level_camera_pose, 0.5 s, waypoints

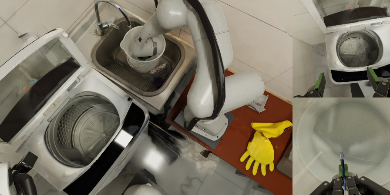R -21 1178 625, -16 98 -11, 96 18 22, 6. L -353 532 -52, -41 87 28, 61 3 79, 88. Camera 1052, 0 96 28, 100 0 0
R495795406484598489596518522006 L412633237459587528561503579088

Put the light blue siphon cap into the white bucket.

R494802406485598489596517523026
